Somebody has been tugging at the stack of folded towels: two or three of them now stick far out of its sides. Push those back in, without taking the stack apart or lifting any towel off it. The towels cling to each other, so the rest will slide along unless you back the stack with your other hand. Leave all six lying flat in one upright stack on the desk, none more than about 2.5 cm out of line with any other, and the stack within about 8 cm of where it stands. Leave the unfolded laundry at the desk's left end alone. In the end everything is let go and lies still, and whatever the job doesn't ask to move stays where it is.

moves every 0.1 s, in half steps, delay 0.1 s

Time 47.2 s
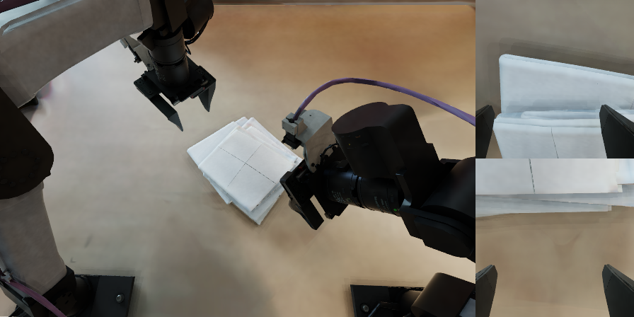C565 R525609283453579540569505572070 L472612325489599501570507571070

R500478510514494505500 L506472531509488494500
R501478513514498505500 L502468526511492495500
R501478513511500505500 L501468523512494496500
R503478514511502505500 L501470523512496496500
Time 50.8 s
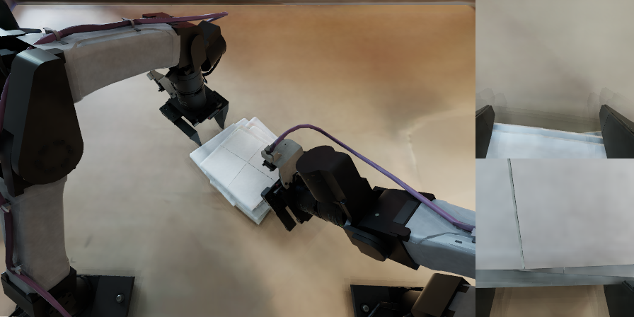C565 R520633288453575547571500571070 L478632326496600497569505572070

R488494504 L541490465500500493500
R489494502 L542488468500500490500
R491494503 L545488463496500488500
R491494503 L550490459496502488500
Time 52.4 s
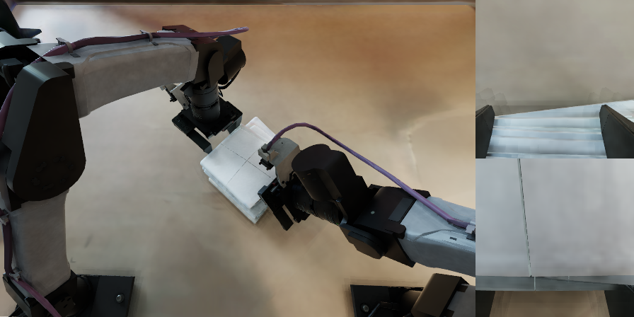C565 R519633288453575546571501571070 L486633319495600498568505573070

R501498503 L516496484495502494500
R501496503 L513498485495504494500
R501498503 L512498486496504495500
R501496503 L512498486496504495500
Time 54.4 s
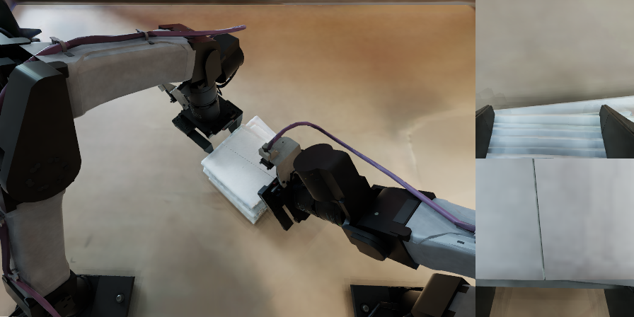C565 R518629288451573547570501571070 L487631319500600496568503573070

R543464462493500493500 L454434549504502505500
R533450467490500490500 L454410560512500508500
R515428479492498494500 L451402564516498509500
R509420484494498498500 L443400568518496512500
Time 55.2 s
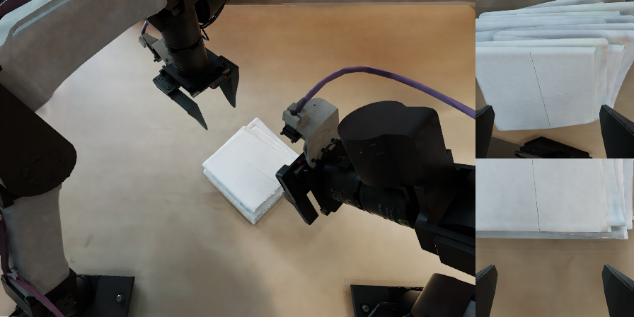C565 R522601286451570551572499570070 L487600320507599492572500570070

R510522478487496491500 L444522556510492521500
R510530478487496491500 L442534552507492522500
R510534478487496491500 L442534552507492522500
R510534478487496491500 L442530550507492522500
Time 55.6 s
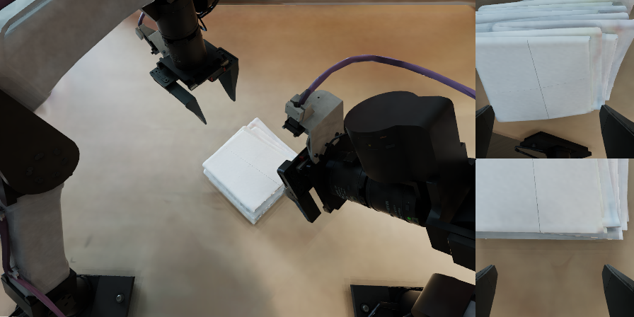C565 R522598286451570552572499569070 L487598320508599493572499569070

R510534478487496491500 L442530550509492523500
R506530480487496494500 L449528542507494522500
R504526483491496496500 L460518530509496518500
R504524488492498497500 L472508520509500516500
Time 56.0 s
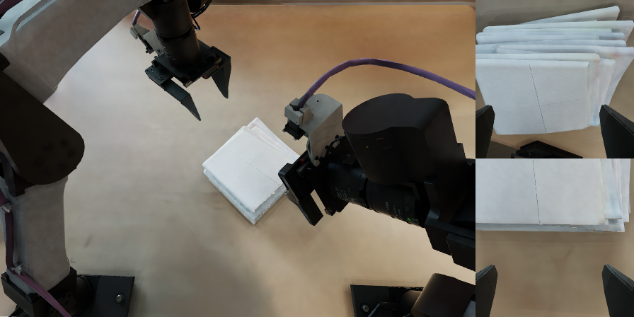C565 R523599285452572550572499570070 L483601324505600493570502572070

R504522491493498495500 L482504512506500512500
R504520491495498497500 L489502509506500509500
R505514493 L492502504
R502506497 L497502501
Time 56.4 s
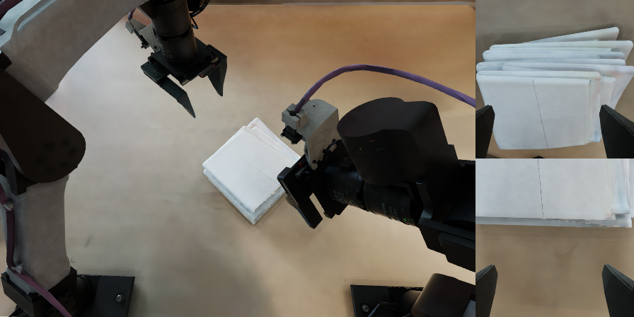C565 R523601284453574548571500570070 L480601326500600496570503572070

hold
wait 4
R505498503498506499500 L499500494501504498500
R507498507497510501500 L494500491504508498500
R516500516490522500500 L485502475508520498500
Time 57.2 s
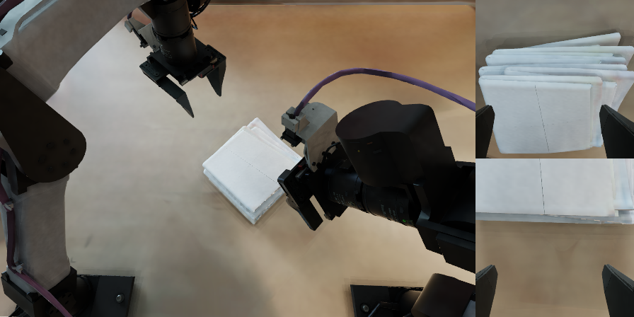C565 R524603283453575546571501571070 L479602327498600497570504571070

R522498525487534501500 L479492464518532498500
R524496536483544503500 L473472455527540497500
R521484546485550504500 L473464447529548496500
R519476554487552505500 L476470443527552499500
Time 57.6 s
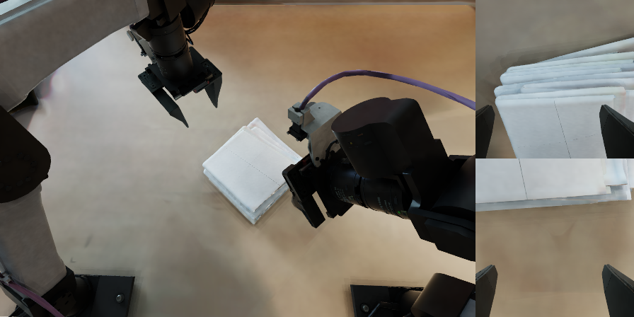C565 R528606284461581544580505560070 L476605323499600504578498562070

R517478556487554505500 L479482442526552501500
R515480559487554505500 L482490441527552504500
R515480559487556505500 L483490440527552504500
R512480560487556505500 L486488442528554502500
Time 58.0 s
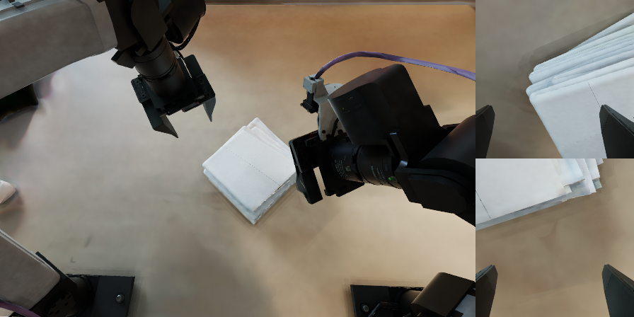C565 R531606290473586543592510538070 L474605315503598517591490541070

R511480561488556504500 L488488443528552502500
R509482564488556504500 L493490444528552502500
R508484566489556505500 L495492443528552502500
R505484567489556505500 L499494446528552502500
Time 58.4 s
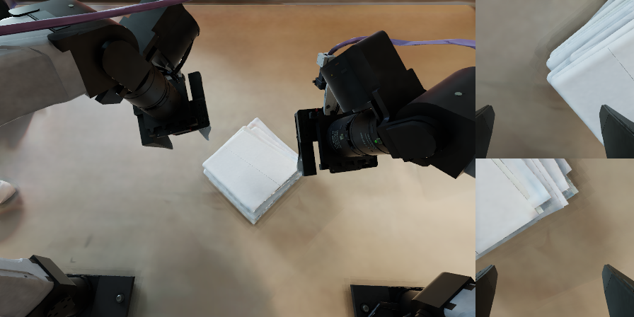C565 R533606297484591538598512513070 L473604307509595529598486515070

R503486566489556502500 L499496446527552504500
R501486566489556502500 L502496448527552504500
R498488567489556502500 L506498449528550502500
R497488568489556502500 L510498451528550502500
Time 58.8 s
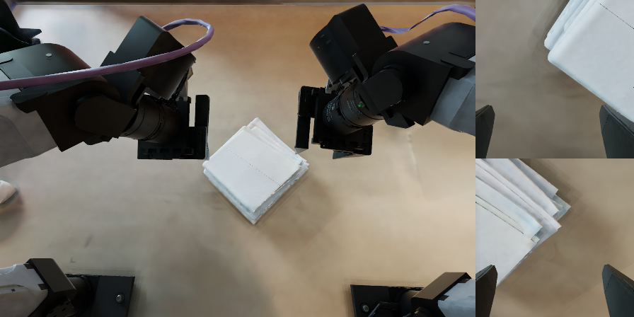C565 R533606304493595530599511487070 L475604299518591538598485488070

R494488569490556500500 L510500451528550502500
R492490568490556500500 L512500455528550502500
R488492567490556500500 L513502456528550502500
R486494566490556500500 L516500460528548502500
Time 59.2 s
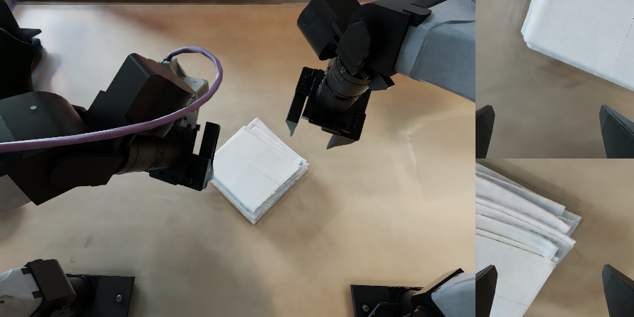C565 R532606310500598521593508465070 L478604293528586544593488465070

R488496560491552499500 L513502463525544503500
R491496552496544499500 L510502471522534503500
R490494546497536501500 L507502476518530502500
R492494540499532502500 L506502480516524501500
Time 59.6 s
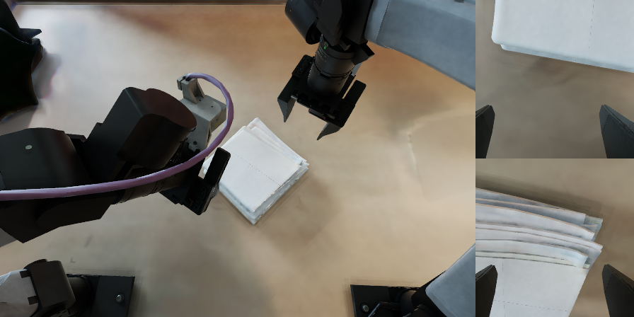C565 R529607317505599512583502444070 L481605288538580546583493444070

R493496539499530502500 L505500482514524500500
R493498534497528501500 L505500482514522500500
R495498533498522499500 L504500483513518499500
R495500533500522500500 L504500483511518498500
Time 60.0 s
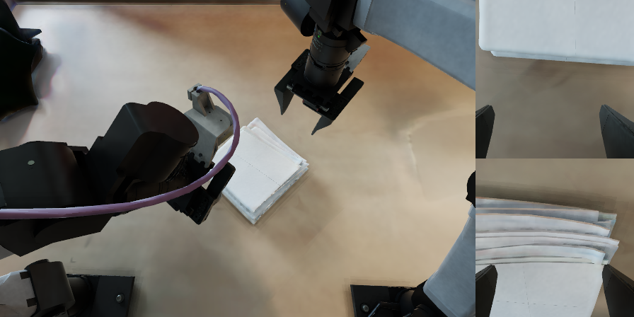C565 R528606320507599508576500435070 L483605286542578547576498436070

R494500530497520501500 L505500486511518498500
R496500527500518500500 L502498487508514498500
R500500524502512501500 L501498488506510499500
R504500519503510499500 L498498489504508498500
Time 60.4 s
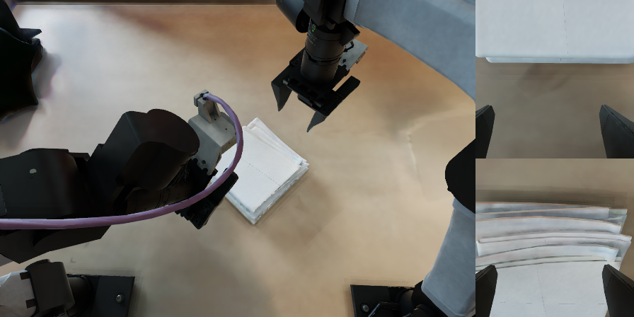C565 R526606322507600504571498430070 L484605285544576547572501431070

R504498519503508499500 L498498489504506498500
R504498519503508499500 L498498489504506498500
R505498518503506499500 L498498489505506496500
R505502513 L499498494
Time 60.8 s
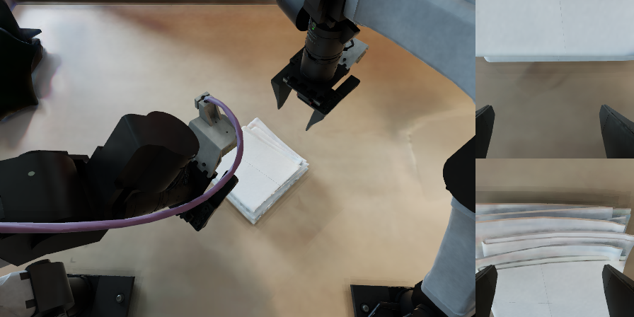C565 R526606323507600505569499428070 L485605284545576547571501429070

R504502508
R501500506
hold
hold
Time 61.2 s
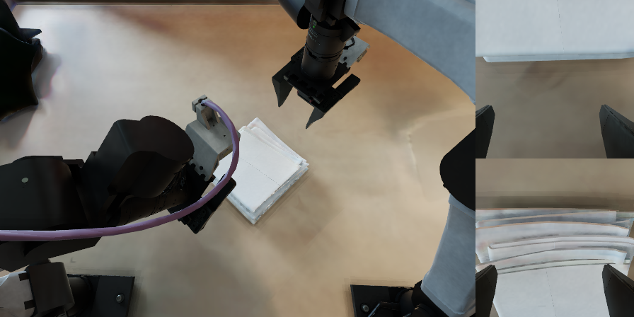C565 R527606324507600505568499427070 L484605284547575547570502428070

hold
hold
R500516500499498502500 L503514502498498499500
R498532499495498504500 L509528504
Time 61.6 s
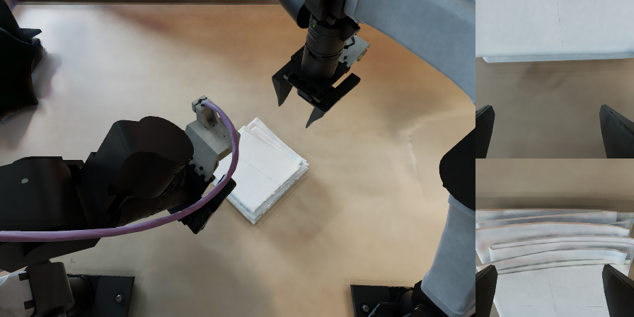C565 R527606324507600505568499427070 L484605284547575547570502428070

R498562496491496506500 L514554507496494502500
R495590489484492509500 L519576508497492505500
R495582482483490508500 L511572505494492508500
R493576478483490508500 L507566505493490507500
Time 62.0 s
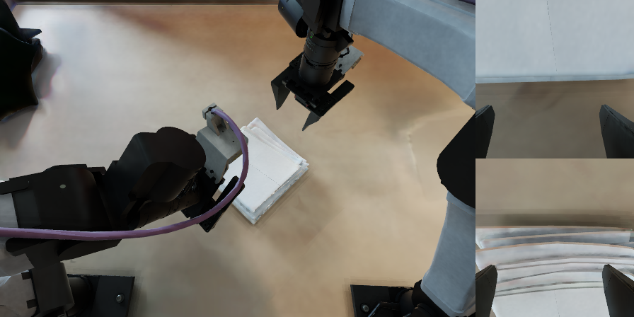C565 R526614326505600504568500426070 L488612285548573549570501428070

R491568482488490511500 L514558512496490502500
R489556478489492509500 L514552512496492502500
R489546470489494505500 L508546510494492505500
R481528465492494504500 L510528517495494504500
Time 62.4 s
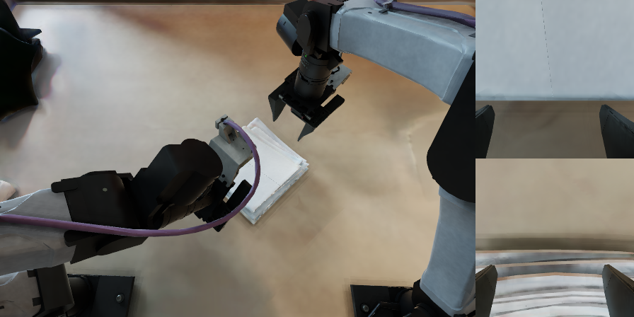C565 R525622326502600501569499428070 L491618287547573549571501430070

R474518460495494504500 L516516523495494504500
R472510459495496504500 L516506523496494502500
R467504463497496505500 L521494522
R475496473 L520488521501496496500
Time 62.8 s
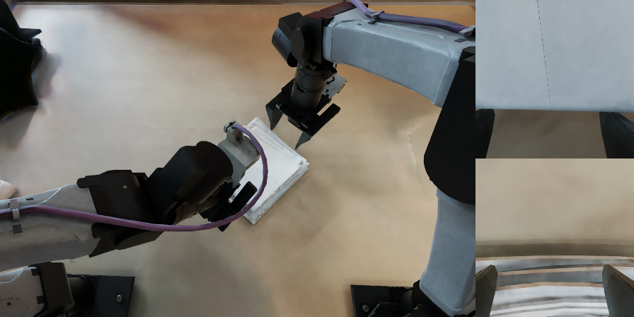C565 R524627322503600498570497429070 L492623288544576548571502430070

R480494479 L515490520501496496500
R484494481 L515490520501496496500
R484492481 L515490520501496496500
R484492481 L515490520501496496500
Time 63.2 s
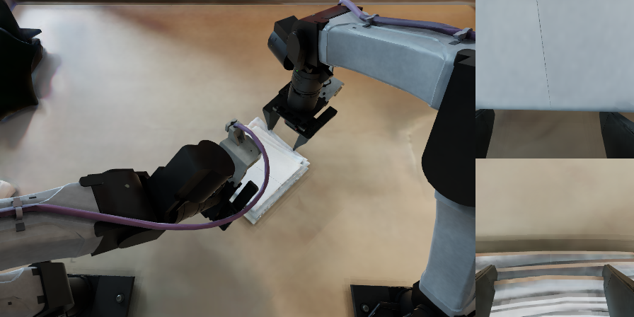C565 R523627321502600497570496429070 L492623288544576548571502430070

R484492481 L515488520501496496500
R489490485 L511488515501496496500
R494490491501496506500 L506488509
R507482505 L490486493
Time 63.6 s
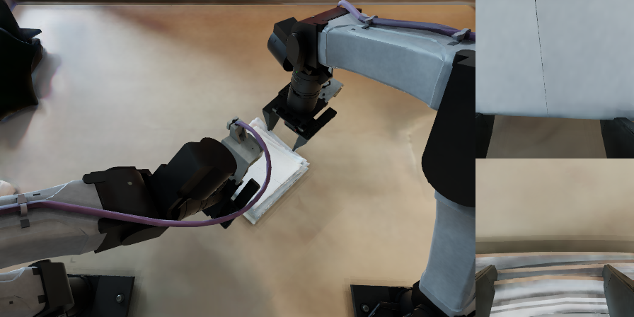C565 R523628321502600497570496428070 L493623289544576548571502430070

R517476517 L479480481
R519458522501496506500 L474462475
R518440527504496505500 L466456472
R511430522504496505500 L469450471
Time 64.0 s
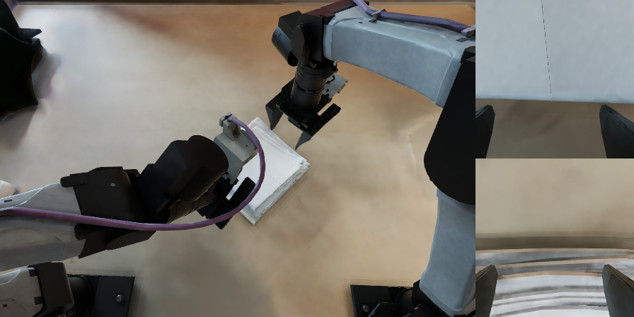C565 R525624322502600497570496428070 L491618287546574549572502430070

R506426516504494505500 L477438474
R505424518504496505500 L486422481
R505424518504496505500 L492414483503496492500
R504442515504496505500 L493430485502496494500
